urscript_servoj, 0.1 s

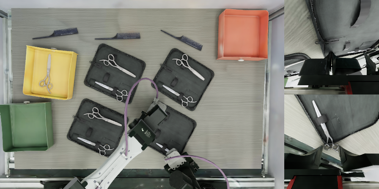R joints 49 58 23 -32 10 8, 134 -190 22, 37 16 -91, 61 -78 11, 56. L joints -47 133 105 -59 11 -18, 263 -34 16, -11 -18 -98, -46 -86 21, 0. Camera 450 -5 844, -3 -2 -100, 1 -100 2
servoj([0.8483, 1.0198, 0.4041, -0.5647, 0.1738, 0.1326]) # right
rq_move(101) # right
servoj([-0.8278, 2.3293, 1.8398, -1.0241, 0.1869, -0.3215]) # left
rq_move(255) # left

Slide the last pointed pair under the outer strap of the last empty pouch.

servoj([0.8254, 1.0882, 0.4427, -0.5209, 0.1341, 0.1225]) # right
rq_move(117) # right
servoj([-0.8321, 2.3499, 1.8298, -1.0052, 0.1853, -0.3282]) # left
